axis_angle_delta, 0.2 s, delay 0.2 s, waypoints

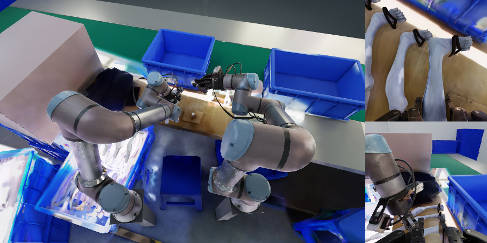R 549 -95 295, 44 78 -44, 88 -48 3, 24. L 575 39 103, 23 -26 -94, 3 -96 27, 36. Camera -180 22 1066, 53 -3 -85, -7 -100 -1

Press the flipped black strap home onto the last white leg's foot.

right position: -0.1 0.0 0.0; rotation: -0.41 0.81 0.41 0.1; gripper: 2.4
left position: -0.1 -0.9 -1.3; rotation: 0.44 -0.72 -0.53 2.8; gripper: 2.0
